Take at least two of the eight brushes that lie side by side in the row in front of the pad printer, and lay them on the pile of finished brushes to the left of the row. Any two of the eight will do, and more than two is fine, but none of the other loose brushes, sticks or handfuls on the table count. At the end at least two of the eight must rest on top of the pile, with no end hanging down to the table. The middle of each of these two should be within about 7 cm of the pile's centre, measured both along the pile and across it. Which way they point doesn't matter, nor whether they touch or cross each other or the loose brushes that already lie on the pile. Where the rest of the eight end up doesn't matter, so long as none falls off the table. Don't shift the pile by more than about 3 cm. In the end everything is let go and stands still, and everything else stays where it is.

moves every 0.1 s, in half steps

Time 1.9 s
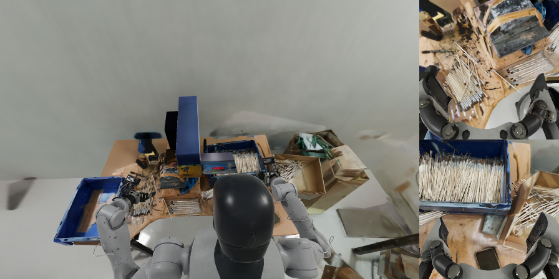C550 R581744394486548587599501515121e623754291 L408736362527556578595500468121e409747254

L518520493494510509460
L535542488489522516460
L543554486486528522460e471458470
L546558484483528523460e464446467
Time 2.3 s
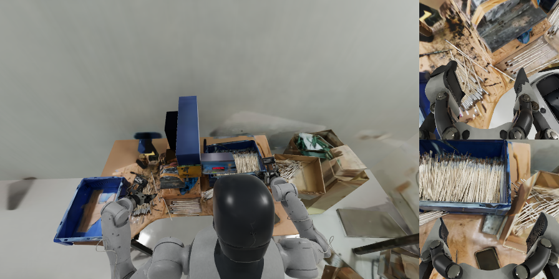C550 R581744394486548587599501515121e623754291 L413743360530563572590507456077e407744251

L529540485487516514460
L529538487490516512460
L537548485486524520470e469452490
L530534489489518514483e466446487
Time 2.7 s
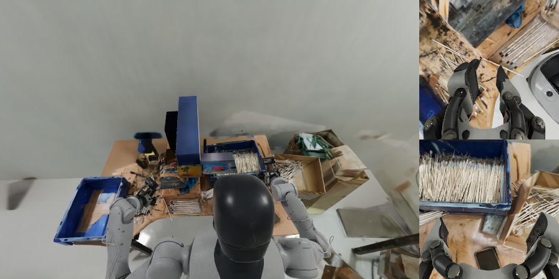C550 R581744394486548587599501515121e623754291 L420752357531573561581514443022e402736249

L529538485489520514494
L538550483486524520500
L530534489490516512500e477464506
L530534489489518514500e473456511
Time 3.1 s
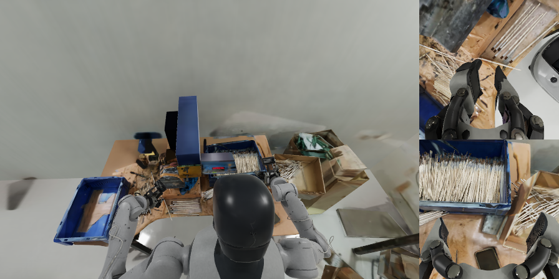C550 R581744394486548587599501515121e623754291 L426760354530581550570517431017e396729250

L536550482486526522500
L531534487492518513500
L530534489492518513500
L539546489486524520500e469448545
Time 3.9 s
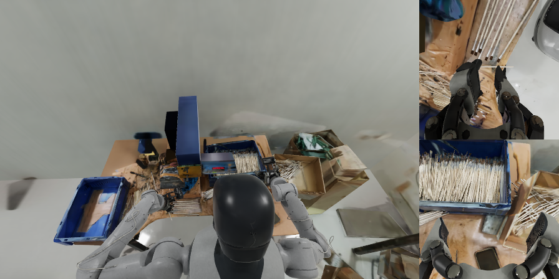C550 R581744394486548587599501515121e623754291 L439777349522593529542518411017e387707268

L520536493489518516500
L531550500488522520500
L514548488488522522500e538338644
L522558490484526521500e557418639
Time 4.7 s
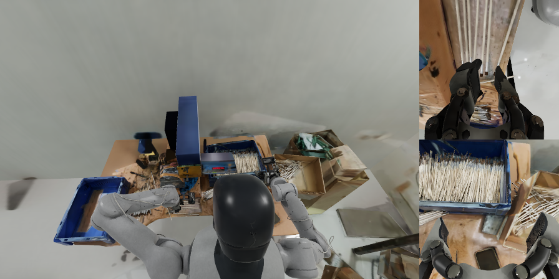C550 R581744394486548587599501515121e623754291 L448793350506599512515511402017e400675310

L521538510492518513500
L511526504494510509500
L509520504495504503500
L509520506
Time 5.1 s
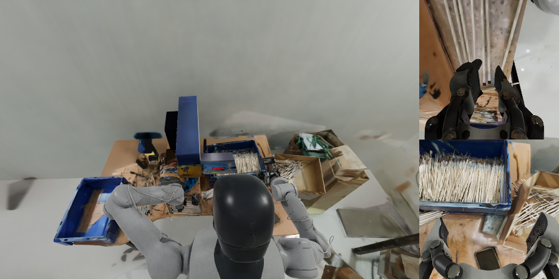C550 R581744394486548587599501515121e623754291 L450798351502600508508508401017e407676319

L509518506500502502500
L509514504
L507512503
L503510505
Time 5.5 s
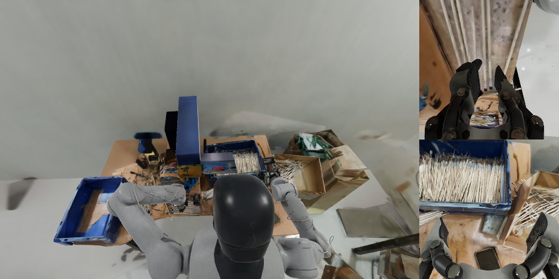C550 R581744394486548587599501515121e623754291 L452801352501600508507508401017e409678322

L505510505
L506510503500502500500
L506510503
L504506503
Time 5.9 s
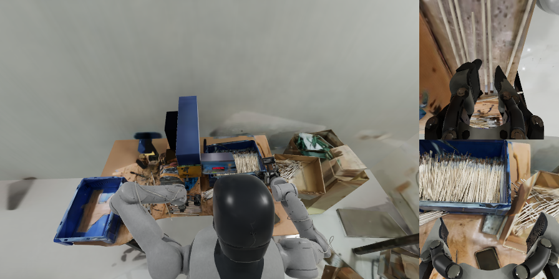C550 R581744394486548587599501515121e623754291 L453803352501600507506507400017e411679324

L502502502
hold
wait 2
L502506502
L500510500498500502500
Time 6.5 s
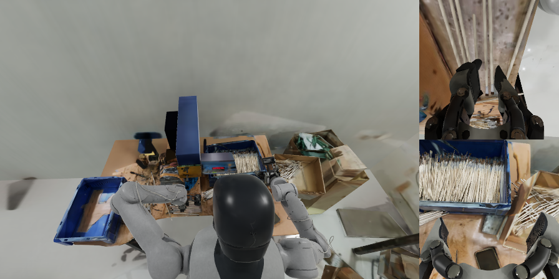C550 R581744394486548587599501515121e623754291 L453803353501600507506507400017e411679324

L498510498
L498506498
L498508500
L500508500
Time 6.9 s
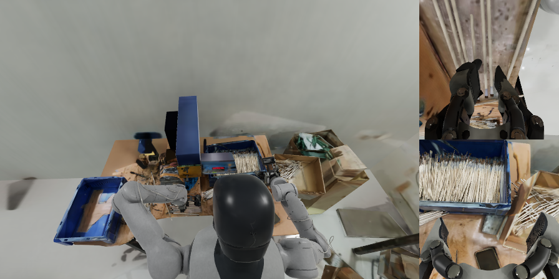C550 R581744394486548587599501515121e623754291 L453805352500600506506506400017e412680325

L500506500
L500506500
L500506502
L500504500
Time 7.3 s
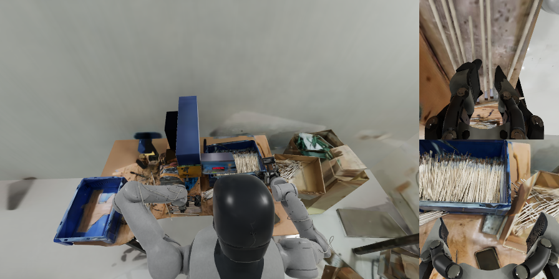C550 R581744394486548587599501515121e623754291 L453806352500600506506506400017e412681326

L500504500
L500504500
L500504500
L500500500
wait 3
L500502500
L500504500
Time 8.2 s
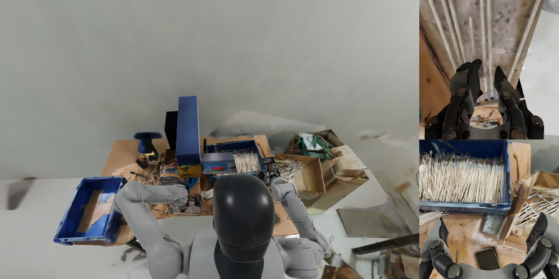C550 R581744394486548587599501515121e623754291 L453807353500600507506506400017e412681326

L500504500500500500490
L498504500500500500490
L498504500500500500494
L498502500
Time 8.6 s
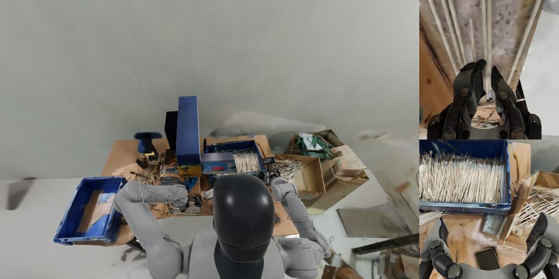C550 R581744394486548587599501515121e623754291 L453807353501600507506507400006e412681326

hold
hold
L498492498
L498484498
L494468499
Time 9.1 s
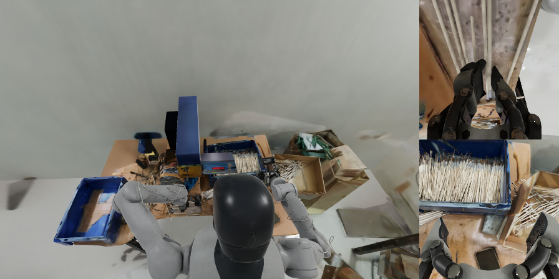C550 R581744394486548587599501515121e623754291 L453805353501600507506507400006e412681325

L490458498
L494472501
L498490500
L499498496
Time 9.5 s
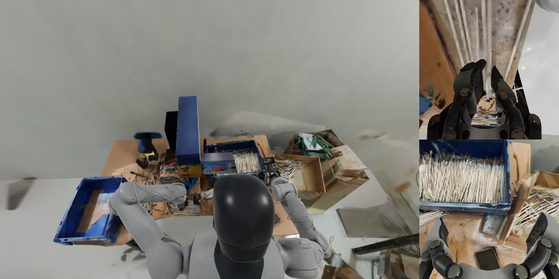C550 R581744394486548587599501515121e623754291 L452800353501600507506507400006e410677323

L499500496
L499500496
L499500496
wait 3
L470496496
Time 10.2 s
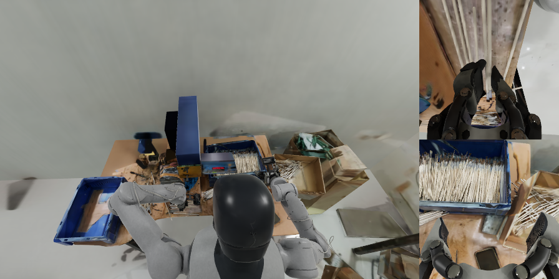C550 R581744394486548587599501515121e623754291 L451800352501600506505506400006e409677322

L442494493
L428494493
L428492493
L428492493
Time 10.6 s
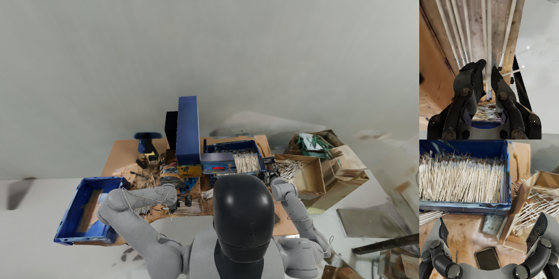C550 R581744394486548587599501515121e623754291 L439799350501600506505506400006e403676314

L455496500
L453496501
L440496497
L423496496e463514446
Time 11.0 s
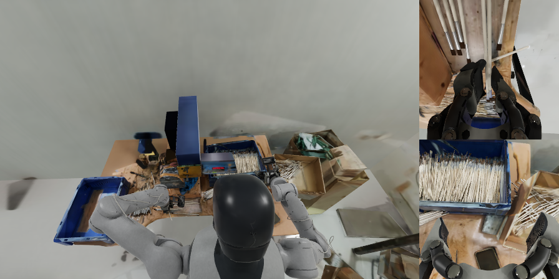C550 R581744394486548587599501515121e623754291 L426798349501600506505506400006e397677306

L451496499e474512463
L451498501502496500500
L438496496502496500500
L428498495502494500500
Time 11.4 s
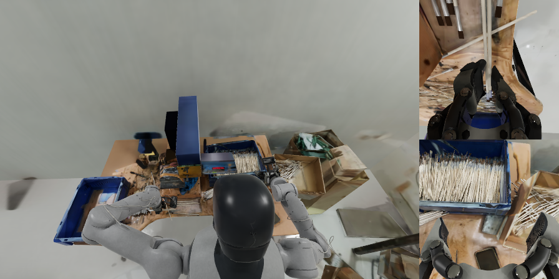C550 R581744394486548587599501515121e623754291 L415798347501600506507506400006e392679298

L443498498500480500500
L453496499500466500500
L457496500502462500500
L455498500502462500500
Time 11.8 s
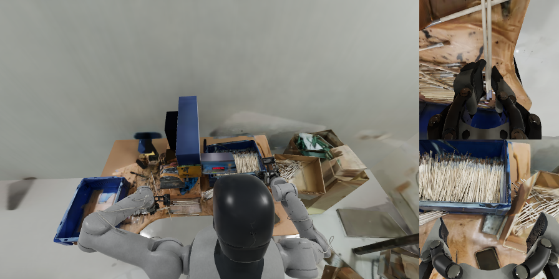C550 R581744394486548587599501515121e623754291 L406797347500600506529506405006e390680293

L455498500500462500500
L455498500500462500500
L455498502500462500500
L455498502500462500500
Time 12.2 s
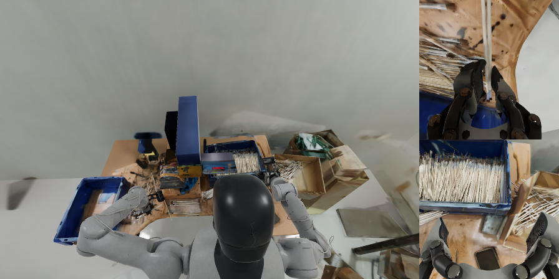C550 R581744394486548587599501515121e623754291 L400797347499600505551504414006e389682290

L455498504500462500500
L457498504500462500500
L456500506500462500500e497510495
L456500508500462500500e498510500
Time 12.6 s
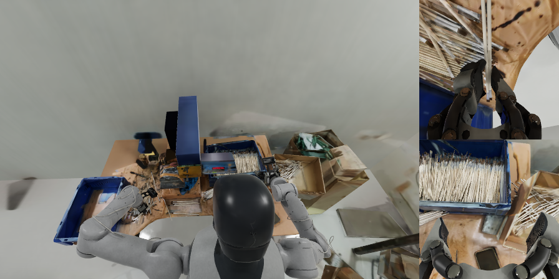C550 R581744394486548587599501515121e623754291 L392796349499600504573504432006e388683289

L457500514500462500500
L458500517500464502500
L461500523500464502500
L465502526500464500500
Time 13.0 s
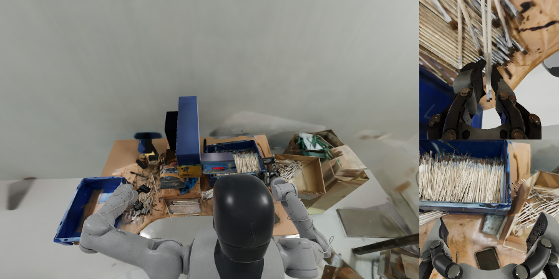C550 R581744394486548587599501515121e623754291 L385796353499600503589503455006e389684293

L468502531500464502500
L472502531498462502500
L475502534498464502500
L473504536500464502500
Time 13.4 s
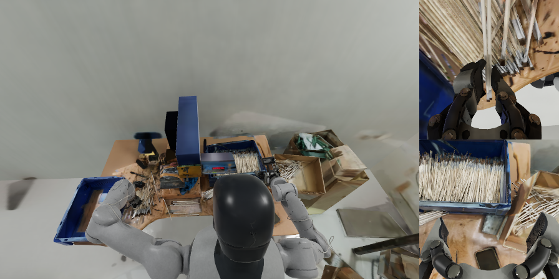C550 R581744394486548587599501515121e623754291 L379797361498600502598502481006e392684301

L478508532500466502500
L481510527498472502500
L484508521498478500500
L487510514500486502500
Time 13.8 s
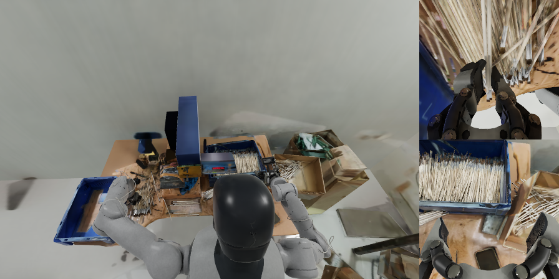C550 R581744394486548587599501515121e623754291 L375798367499600501600501502006e395688307

L490514508500492502500
L495514507
L495510507500496500500
L495510507
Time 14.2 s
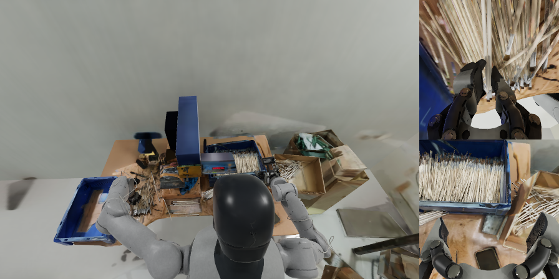C550 R581744394486548587599501515121e623754291 L374800369498600501600501507006e396690310

L495508505500496502500
L497510506500496502500
L497506506
L497504504
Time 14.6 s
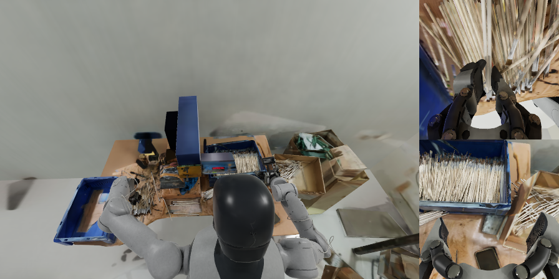C550 R581744394486548587599501515121e623754291 L373802369498600500600502509006e397692311

hold
hold
hold
hold
hold
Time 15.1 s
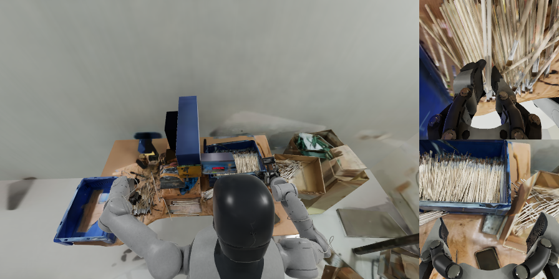C550 R581744394486548587599501515121e623754291 L373802370498600500600502509006e397692311

hold
hold
L500500500500498500510
L500500500500498500510
L498500500500500500507
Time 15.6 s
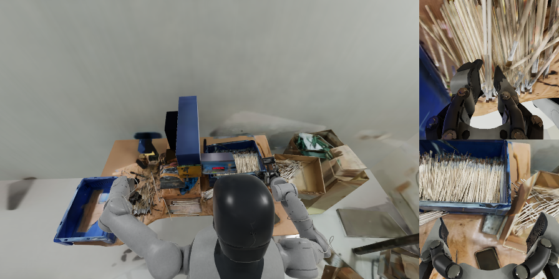C550 R581744394486548587599501515121e623754291 L373802370498600501600502510015e397692311

hold
hold
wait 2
L500486500
L500472500
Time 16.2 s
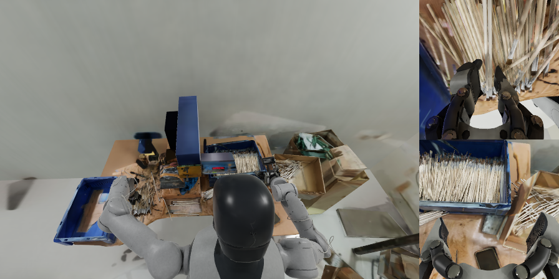C550 R581744394486548587599501515121e623754291 L373800370498600500600502509015e397691310

L501450496
L502436490
L502434490
L502438488
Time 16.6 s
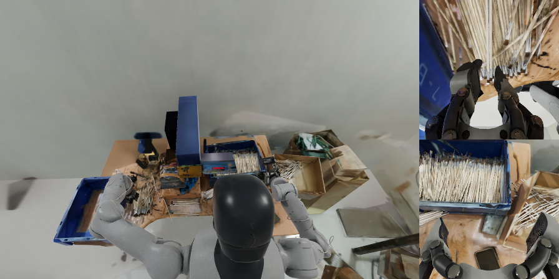C550 R581744394486548587599501515121e623754291 L373789367497600500600503509015e394685304

L501464492
L502488500
hold
hold
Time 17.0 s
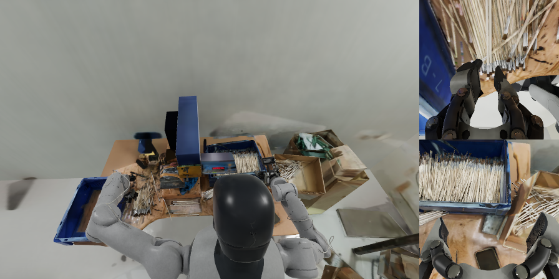C550 R581744394486548587599501515121e623754291 L373785367498600501600502509015e393683301

hold
hold
hold
hold
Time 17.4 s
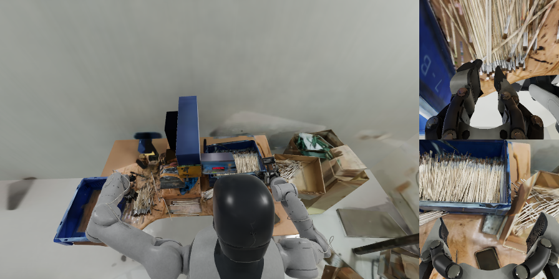C550 R581744394486548587599501515121e623754291 L373786367498600501600502509015e393683301

hold
hold
hold
hold
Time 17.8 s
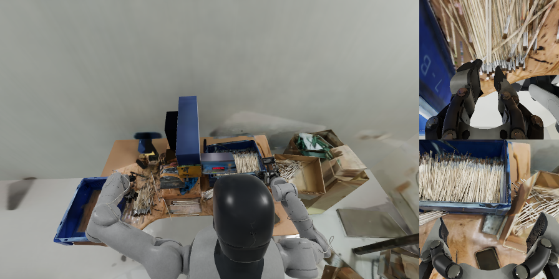C550 R581744394486548587599501515121e623754291 L373786367498600501600502509015e393683301

hold
hold
hold
hold
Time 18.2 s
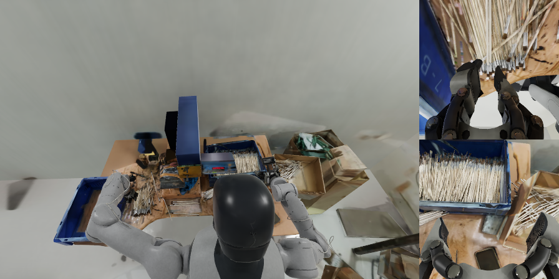C550 R581744394486548587599501515121e623754291 L373786367498600501600502509015e393683301

done
